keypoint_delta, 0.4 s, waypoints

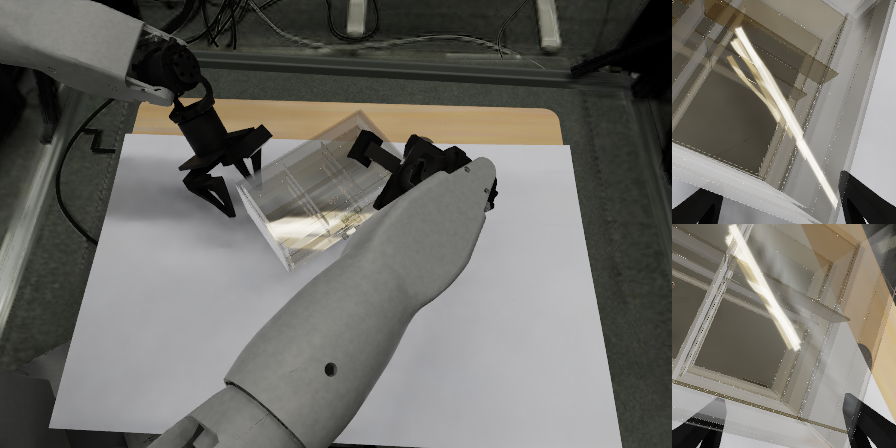R 86 649 354, -21 85 49, 50 -33 80, 72. L -158 669 339, 38 74 -55, -48 -35 -80, 71. Camera 726, -1 92 40, 100 2 0

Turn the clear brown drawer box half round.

R450499517486495476452505485 L440497452535494504509501525
